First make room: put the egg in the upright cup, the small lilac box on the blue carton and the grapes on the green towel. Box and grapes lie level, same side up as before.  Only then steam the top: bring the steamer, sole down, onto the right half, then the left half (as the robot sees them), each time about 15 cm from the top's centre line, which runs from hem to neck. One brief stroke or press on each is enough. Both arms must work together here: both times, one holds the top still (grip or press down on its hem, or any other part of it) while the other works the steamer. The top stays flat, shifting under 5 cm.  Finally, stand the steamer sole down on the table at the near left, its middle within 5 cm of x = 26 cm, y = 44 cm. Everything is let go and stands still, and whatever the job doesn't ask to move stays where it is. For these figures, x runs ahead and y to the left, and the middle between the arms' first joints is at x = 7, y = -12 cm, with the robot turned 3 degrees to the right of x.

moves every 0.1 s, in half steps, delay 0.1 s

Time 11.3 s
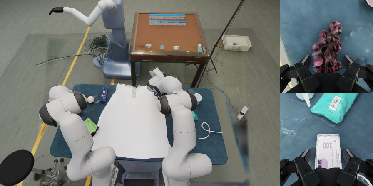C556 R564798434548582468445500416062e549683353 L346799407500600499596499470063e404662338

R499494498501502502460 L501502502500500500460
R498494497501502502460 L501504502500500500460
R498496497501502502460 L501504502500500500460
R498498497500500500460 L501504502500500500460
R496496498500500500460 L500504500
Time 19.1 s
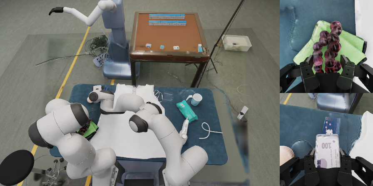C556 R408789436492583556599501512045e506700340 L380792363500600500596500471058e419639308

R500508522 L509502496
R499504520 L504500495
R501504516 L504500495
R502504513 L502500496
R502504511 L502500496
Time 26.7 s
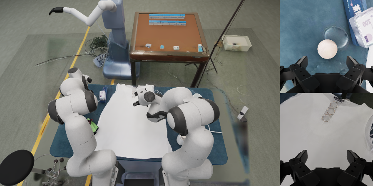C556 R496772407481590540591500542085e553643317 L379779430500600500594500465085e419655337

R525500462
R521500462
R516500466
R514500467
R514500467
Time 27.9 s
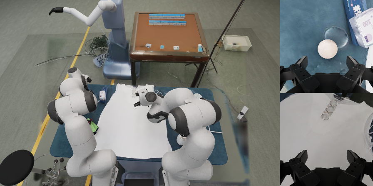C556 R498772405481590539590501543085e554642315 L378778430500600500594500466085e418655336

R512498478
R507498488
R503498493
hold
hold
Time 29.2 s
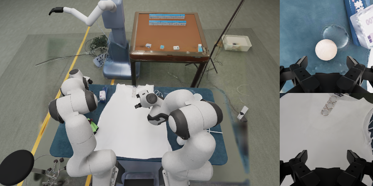C556 R500772402482591538590500543085e554641313 L379786429501600498594499465085e418658339

L498550511
L496540512
L496534512
L497530514
L497530514
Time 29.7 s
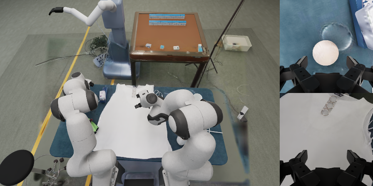C556 R500772402482591538590500543085e554641313 L379793429500600498594499465085e417661342

L497530514
L497532514
L497530514
L498524516
L498518516
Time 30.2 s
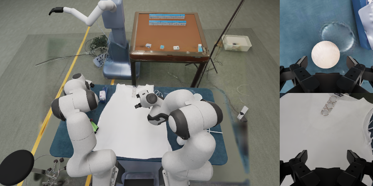C556 R500772402482591538590500543085e554641313 L379796429500600497594499465085e416662343

L498514516
L497510514504498499500
L497510514504498499500
L498510511
L497510509
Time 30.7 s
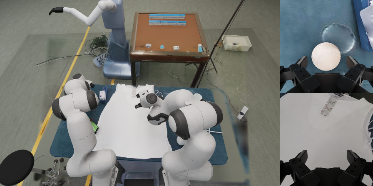C556 R500772402482591538590500543085e554641313 L379796429500600498594499465085e416663344

L498510508
L498508508
L498508508
L498508508
L498508508
L498508508
L499506506
L499504503
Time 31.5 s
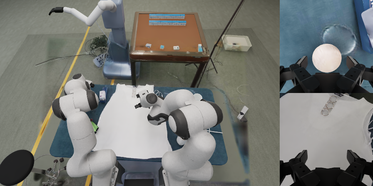C556 R500772402482591538590500543085e554641313 L379797430500600499594499466085e416664344

L498502501
hold
hold
hold
L500500500502502499460
L500500500502502499460
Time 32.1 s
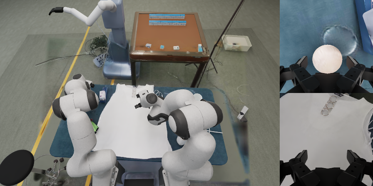C556 R500772402482591538590500543085e554641313 L379798431500600499594500467082e416664345

L500500500500502500460
L499500498500502500460
L499500498500502500460
L499500498500502500460
L499500498500502500460
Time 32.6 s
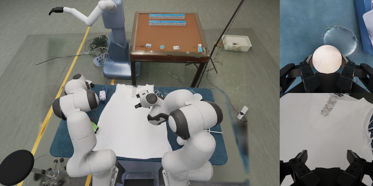C556 R500772402482591538590500543085e554641313 L379798431500600500594500467059e416664345

L499500498500502500460
hold
hold
hold
hold
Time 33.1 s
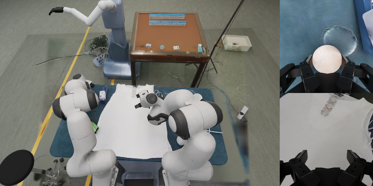C556 R500772402482591538590500543085e554641313 L379798431500600500594500466059e416664345

L499474498
L501450497
L512416482
L528388462
L548402435
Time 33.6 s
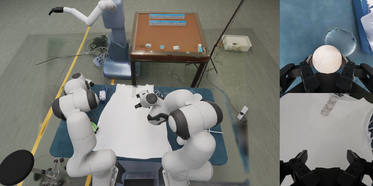C556 R500772402482591538590500543085e554641313 L379792432500600502594500466059e417661342

L565428409
L574458391
L560478403494498502490
L558486407496498505490
L558486409499496506490
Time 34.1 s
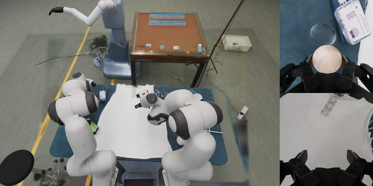C556 R500772402482591538590500543085e554641313 L389784421503600501594498465059e421652333

L565484407499496506490
L554482422499498506490
L561480426
L569480430
L581482430
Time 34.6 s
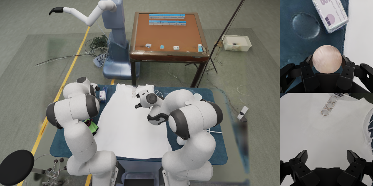C556 R500772402482591538590500543085e554641313 L400784411502600500594498465059e425646326

L567482442
L575482450
L582482460
L592484466
L577486471
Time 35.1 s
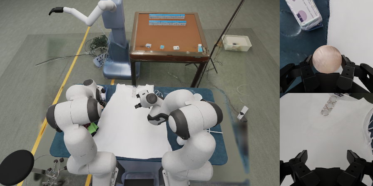C556 R500772402482591538590500543085e554641313 L414784406502600500594498465059e429643321

L578486480
L579486486
L588488492
L571488491
L574490496
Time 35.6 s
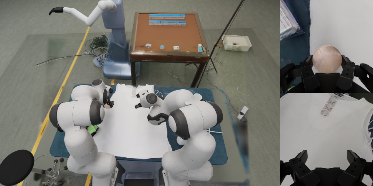C556 R500772402482591538590500543085e554641313 L427783406502600500594498465059e432643320

L575492501
L584494507
L567496506
L557518506
L539538505499498506490
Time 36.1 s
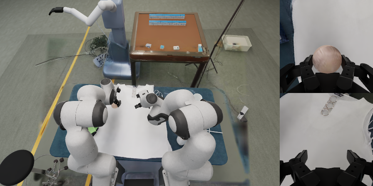C556 R500772402482591538590500543085e554641313 L442783407502600501594498465059e436643320

L532550505499496506490
L525548505499498506490
L518544505
L512538504
L507532503
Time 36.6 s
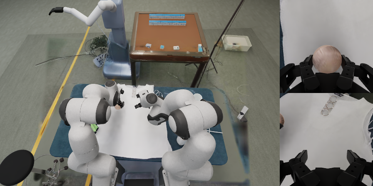C556 R500772402482591538590500543085e554641313 L447791408502600500594498465059e438646326

L506526501
L506522501
L506520501
L507520503
L508520502
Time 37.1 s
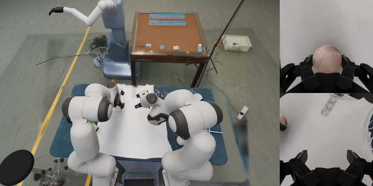C556 R500772402482591538590500543085e554641313 L446795408501600500594499465059e439648329

L507516500
L507510500
L507504500
L507500500
L507500500
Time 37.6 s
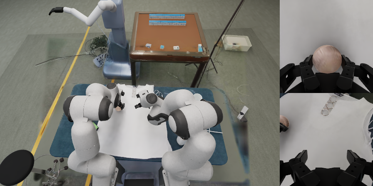C556 R500772402482591538590500543085e554641313 L447797408501600500594499465059e439649331

L506500498
L504502499
hold
hold
hold
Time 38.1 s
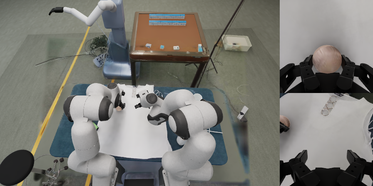C556 R500772402482591538590500543085e554641313 L448797408501600500594500466059e439649331

hold
L499500498498500501527
L499500498498500501527
L499500498498500501527
L499500498498500501520
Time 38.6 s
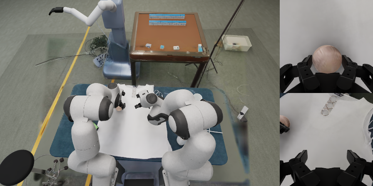C556 R500772402482591538590500543085e554641313 L448797408500600500594500466074e440650331

L499500498500500500512
hold
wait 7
L499472498
L499446498
L496416493
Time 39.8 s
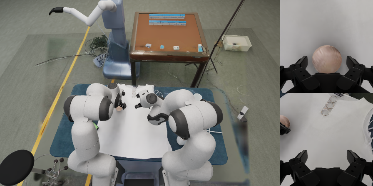C556 R500772402482591538590500543085e554641313 L448797408500600501594500466085e439649330

L493394486
L488382479
R487502502 L477386455
R472504502 L469398434
R459506503 L461410415
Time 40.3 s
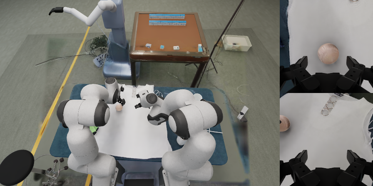C556 R499772402482591538590500543085e554641313 L447781409501600502594500466085e437643320

R460504505 L467434424
R448508505 L464446416
R441510508498502497500 L457454409
R429512509 L450458399
R442512510 L456464412496504501500
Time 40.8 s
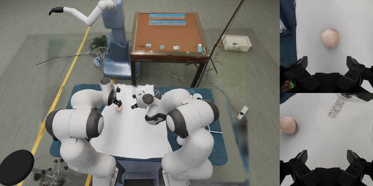C556 R490773401480591537589502545085e551643316 L440771398500600501595501467085e434637305

R436512511498502494500 L455460410497506499500
R432514514497500492500 L454458405497506499500
R423516515497500492500 L450458399499506498500
R435512514497500495500 L459462412499506498500
R426514511497500495500 L457462409499506498500
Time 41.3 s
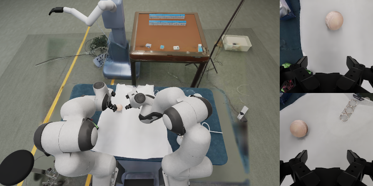C556 R478774401480591535588501547085e548646320 L433767387500600500594500467085e430634292

R418516511496502493500 L457460406499506498500
R411516511496502493500 L455460403500506500500
R408514510494502494500 L459464412500506500500
R417514509494502494500 L468468423502506499500
R433512511495504496500 L477474436501506497500
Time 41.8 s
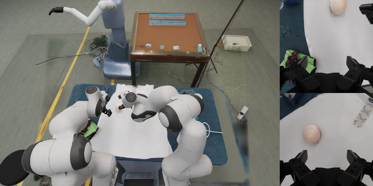C556 R464776402480593532586501550085e544650325 L425762375499600500594501467085e428634276

R446512512497504495500 L482480447499506498500
R457510511497504495500 L486486457499506498500
R465508509498504494500 L490490466499506498500
R469504508498504494500 L494492473
R473502506499504496500 L495494474
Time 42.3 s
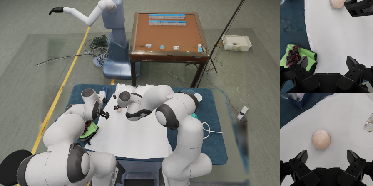C556 R455778403480593530586502551085e541654330 L423759369500600501594500466085e428635268

R473502506499504496500 L495494477
R474502505499504496500 L496494479
R474502505498504494500 L496494479
R479502504498504494500 L496494479
R486500504499504496500 L496494479
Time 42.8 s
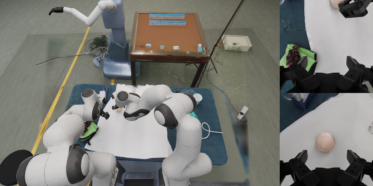C556 R452778403480593530586502552085e539655331 L423759369500600501594500466085e428636267

R491500504499504496500 L496494479
R495500503499504496500 L495494482
R495500503499504496500 L497496488
R495498503499504496500 L498498494
R495498503501504494500
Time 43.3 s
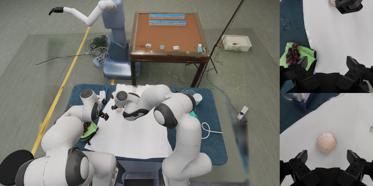C556 R451779403480594529586502551085e539656331 L422759366501600500593499464085e427636264

R495498503501504494500
R495498503501504494500
R496498505501504494500
R496498505501504494500
R496498505
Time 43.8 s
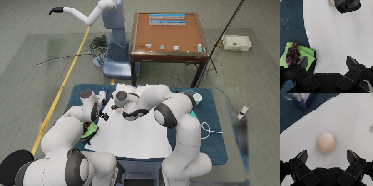C556 R451779403481594529586501551085e539656331 L422759366501600500593499464085e427636263

R498500504
hold
hold
hold
hold
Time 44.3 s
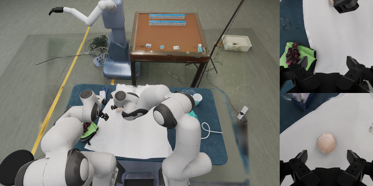C556 R451779403483594530586500551085e538656331 L422759366501600500593499464085e427636263

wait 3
L501498504
L499498506
L501498504
L501498504
hold
R493518504
R488538510
R483558518
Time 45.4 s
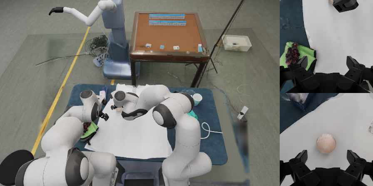C556 R451780404484594530587499550085e537657332 L422759366501600500593499464085e427636264

R480566520
R478562522
R479546519
R479534519
R482526517502498506500
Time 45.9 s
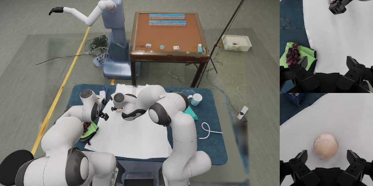C556 R449790406485595529587498549085e533663337 L422759367501600500593499464085e427636264

R484522515502498506500
R486518514
R486518512
R486516512
R488518510
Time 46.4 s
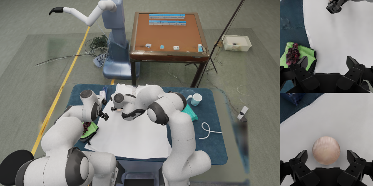C556 R448794408485595529587498550085e532667339 L422759367501600500593499464085e427636264

R487514509
R488510508
R490504507
R490500507
R492498506
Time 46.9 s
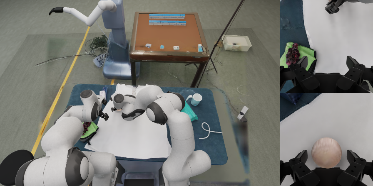C556 R448796408485595529587498550085e531668340 L422759367501600500593499464085e427636264

R491498504
R492498503
R492498503
R492498503
R492498503
R492498503
R495500503
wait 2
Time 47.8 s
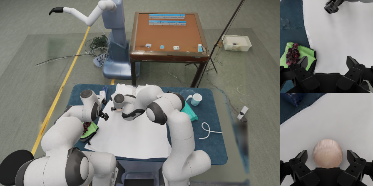C556 R447796409483594530587500550085e531669340 L422759367501600500593499464085e427636264

hold
hold
hold
R500498500500500500460
R500500500500500500460
R500500500500500500460
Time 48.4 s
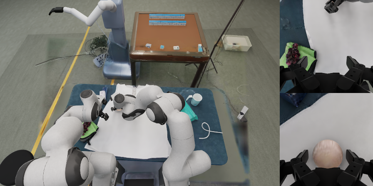C556 R447796409483594530586500550072e531669340 L422759367501600500593499464085e427636264

R500500500500500500460
R500500500500500500460
R500500500500500500460
R500500500500500500460
R500500500500500500460
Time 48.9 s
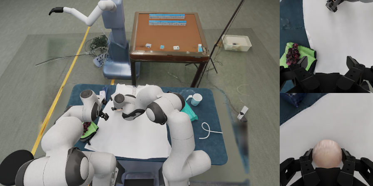C556 R446796409483594530586500550058e531668340 L422759367501600500593500464085e427636264

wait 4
R502474496
R504448492
R513420487
R526398481
R540388474
R573400469497496492490
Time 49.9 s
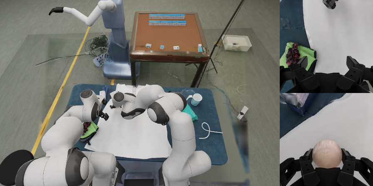C556 R444786410479593532587502549058e534664338 L422759367501600500593500464085e427636264

R594414464497492492490
R612428462497492492490
R597450462496492491490
R600464463496492493490 L514494496
R603474463497492495490 L531486492
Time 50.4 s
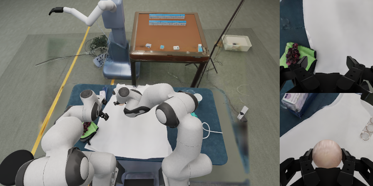C556 R457773410480593532586501551058e543654331 L422759367500600500593500464085e428636264

R611480465498492497490 L544480487
R596484468498494497490 L541480485
R599484468498492497490 L558476479
R601482467498492497490 L572474474
R608480467499492496490 L590474469
